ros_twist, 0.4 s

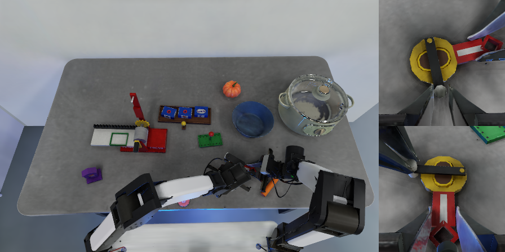R 274 -244 15, 28 70 -66, 93 -36 1, 25. L 255 -168 27, 46 -33 -82, -56 -83 1, 15. Camera -2 3 914, 47 -1 -88, -3 -100 0

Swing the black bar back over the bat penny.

right_twist: {linear: {x: 0.000, y: 0.000, z: 0.000}, angular: {x: 0.00, y: 0.00, z: 0.00}}
right_gripper: {position: 0.000}
left_twist: {linear: {x: -0.005, y: -0.008, z: 0.000}, angular: {x: -0.01, y: -0.01, z: 0.05}}
left_gripper: {position: 0.015}
